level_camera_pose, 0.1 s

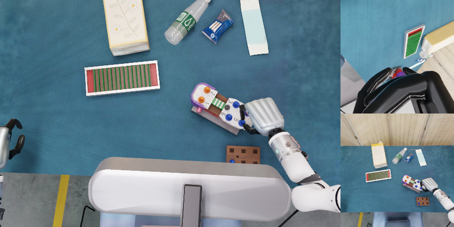R 221 1001 163, -56 81 -15, -27 -1 96, 12, tips -20 105 107, -41 117 136, -43 79 92, -54 79 74, -68 84 61. L -414 931 125, 62 67 40, -6 -47 88, 17, tips 28 97 114, 53 115 133, 49 78 87, 63 78 74, 72 83 55. Camera 1117, 0 98 19, 100 0 0
R555750291444581485473499596012t500500500i500500500m500500500r500500500l500500500 L396733281562567540494453588017t500500500i500500500m500500500r500500500l500500500

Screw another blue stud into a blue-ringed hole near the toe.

R555750291441580494490500599000t500500501 L396733281562567540494453588018t500500499i500499500
